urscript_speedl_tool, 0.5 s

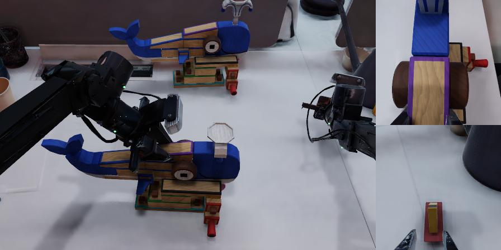R 409 655 621, 28 51 82, 95 0 -33, 23. L -32 529 377, 69 73 -3, -4 0 -100, 31. Camera 707, 1 77 64, 100 -1 0

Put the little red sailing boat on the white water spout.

speedl(in_tool([-0.001, -0.001, 0.000, 0.00, 0.00, 0.00]), a=5) # right
rq_move(191) # right
speedl(in_tool([0.000, 0.000, 0.000, 0.00, 0.00, 0.00]), a=5) # left
rq_move(203) # left
